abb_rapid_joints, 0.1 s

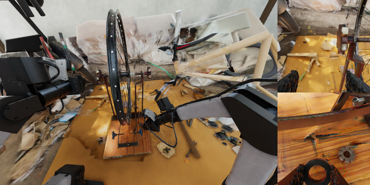R joints 33 101 55 -7 -35 -36, 292 16 78, 10 75 -65, 99 -15 -1, 32. L joints 1 41 63 -33 -8 -2, 262 317 401, 97 15 -19, 16 -99 0, 57. Camera -85 6 556, 85 9 -52, 8 -100 -4
T_ROB_R: MoveAbsJ [33.1,100.9,54.7,-6.6,-35.2,-36.2], vmax, fine, tool0;
T_ROB_R: g_MoveTo 31.5;
T_ROB_L: MoveAbsJ [0.6,40.9,63.1,-33.0,-8.3,-2.2], vmax, fine, tool0;
T_ROB_L: g_MoveTo 56.8;

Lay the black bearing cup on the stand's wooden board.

T_ROB_R: MoveAbsJ [35.1,105.0,52.6,2.9,-33.8,-33.0], vmax, fine, tool0;
T_ROB_R: g_MoveTo 27.0;
T_ROB_L: g_MoveTo 56.4;
